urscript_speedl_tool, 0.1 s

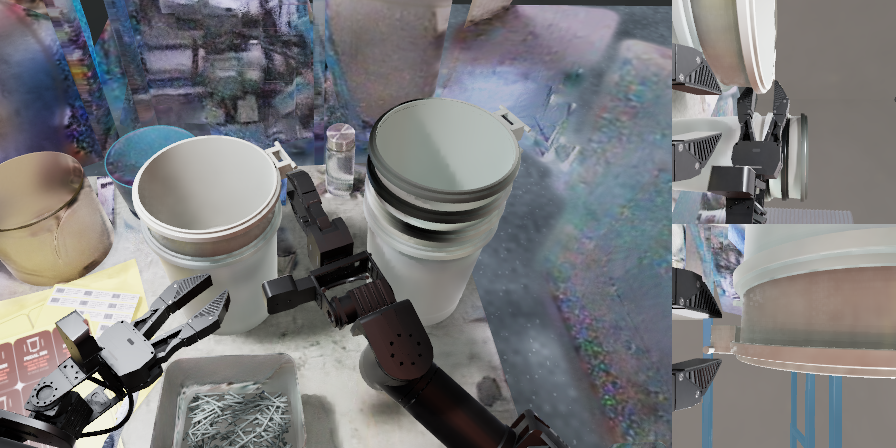R -53 666 672, -40 0 92, 0 -100 0, 40. L -166 687 469, 67 0 74, 74 -1 -67, 37. Camera 975, 2 75 66, 100 -2 0

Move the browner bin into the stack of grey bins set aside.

speedl(in_tool([-0.004, 0.001, 0.130, 0.00, 0.00, 0.00]), a=5) # right
rq_move(158) # right
speedl(in_tool([-0.022, -0.008, -0.052, 0.00, 0.00, 0.00]), a=5) # left
rq_move(168) # left
